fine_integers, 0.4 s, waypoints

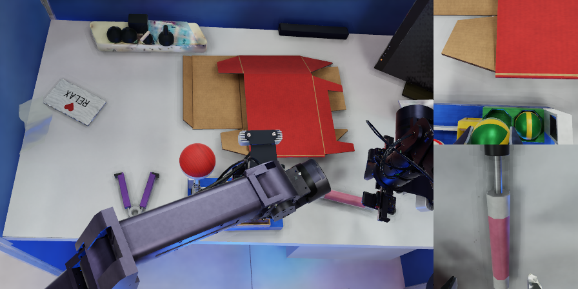R 284 -349 82, 3 9 -100, -96 27 -1, 51. L 306 -117 95, 57 5 -82, 7 -100 -1, 27. Camera 6 4 868, 43 -5 -90, -1 -100 5
28377,-34920,8166,-18528,24402,767,5091,30642,-11735,9458,-29668,-920,-9371,2726

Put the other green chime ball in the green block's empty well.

28388,-34874,8257,-18572,24375,724,5024,30642,-11735,6658,-29656,-949,-9405,1391
